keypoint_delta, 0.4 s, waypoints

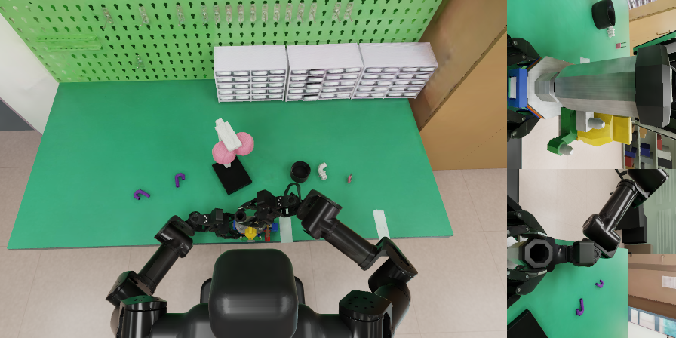R -44 1077 349, -86 51 -3, -3 0 100, 44. L -41 1222 349, 91 41 2, 2 1 -100, 56. Camera 1248, 0 89 45, 100 0 0

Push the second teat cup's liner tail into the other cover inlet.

R500507500500498513500498487 L500500499500500515500500489
